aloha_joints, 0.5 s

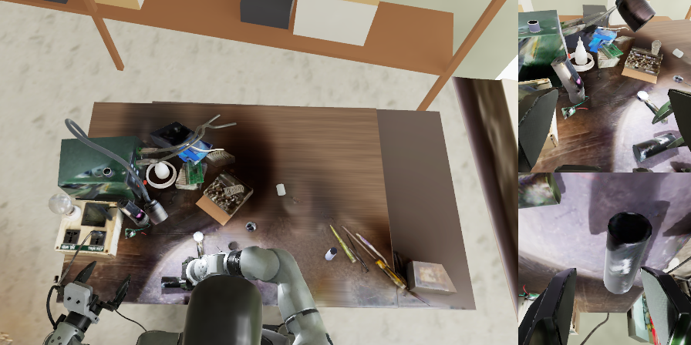R joints -102 5 111 26 -91 -20 0, 183 164 41, -1 51 -86, -100 -5 -2, 45. L joints 11 18 79 -40 -22 51 -81, 154 295 219, 92 -29 -27, -29 -96 5, 82. Camera 21 -31 1145, 40 1 -92, 7 -100 2
[0.195, 0.320, 1.382, -0.700, -0.384, 0.898, -1.422, 1.00, -1.780, 0.092, 1.940, 0.449, -1.594, -0.356, -0.006, 0.55]

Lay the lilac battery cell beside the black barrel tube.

[0.195, 0.320, 1.382, -0.700, -0.384, 0.898, -1.422, 1.00, -1.752, -0.394, 1.865, -0.154, -1.355, -0.347, 0.482, 0.56]
